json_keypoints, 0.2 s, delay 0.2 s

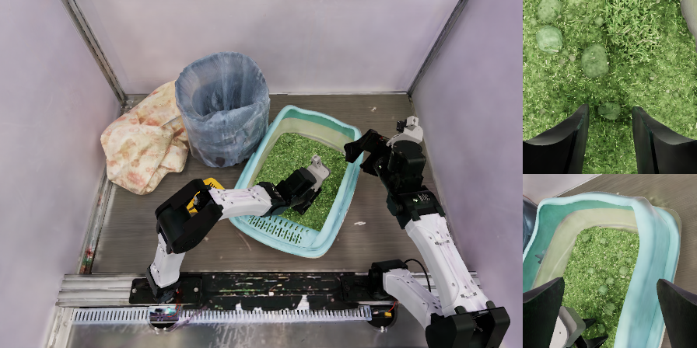R 320 -250 250, 93 9 -36, -9 -89 -44, 87. L 273 -110 43, 48 -52 -71, -74 -67 0, 38. Camera -154 28 978, 49 0 -87, -1 -100 0
{"right": {"points": [208.5, -261.0, 293.0, 324.4, -202.5, 273.2, 315.2, -297.9, 225.8]}, "left": {"points": [216.1, -46.9, 127.8, 251.9, -129.3, 43.2, 295.0, -90.1, 43.2]}}

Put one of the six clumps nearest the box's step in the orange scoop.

{"right": {"points": [208.5, -261.0, 293.2, 324.5, -202.5, 273.5, 315.3, -298.0, 226.1]}, "left": {"points": [214.1, -44.2, 124.3, 249.4, -126.2, 38.9, 293.1, -86.7, 39.3]}}
